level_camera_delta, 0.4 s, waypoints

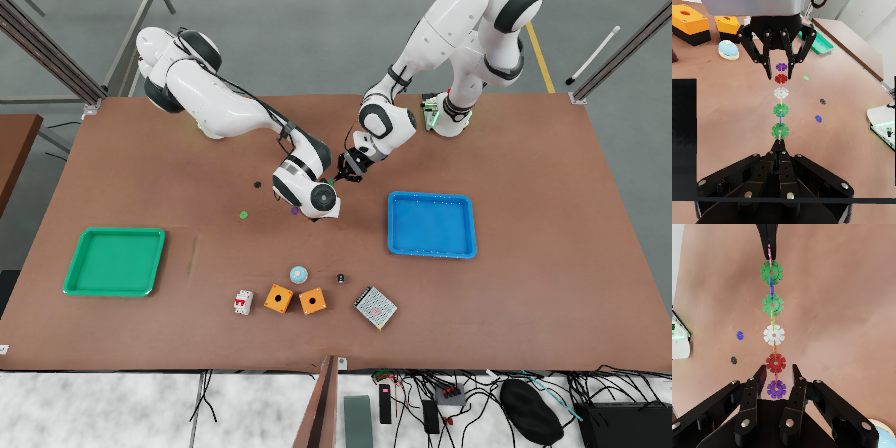R -139 929 400, -26 92 29, 59 39 -70, 45. L -6 928 522, -67 72 -16, -59 -39 70, 2. Camera 1043, -1 94 34, 100 1 0

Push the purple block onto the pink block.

R488501491500500500499 L506506504501500499498
